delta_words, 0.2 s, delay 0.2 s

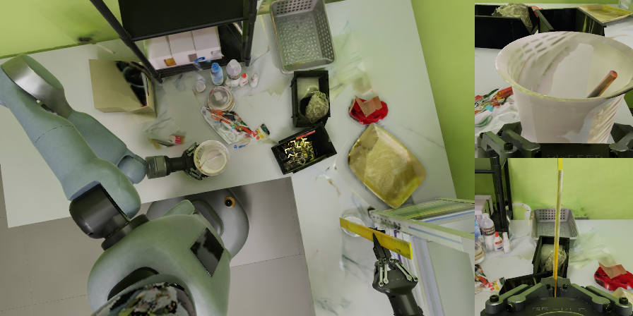R 343 652 -152, -12 50 86, 99 1 13, 3. L -80 986 58, 87 47 15, 17 0 -99, 94. Camera 1052, 1 100 6, 100 -1 0

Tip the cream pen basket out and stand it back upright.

R right 0 tipaway 0 close 3 L near 1 tipaway 0 open 9
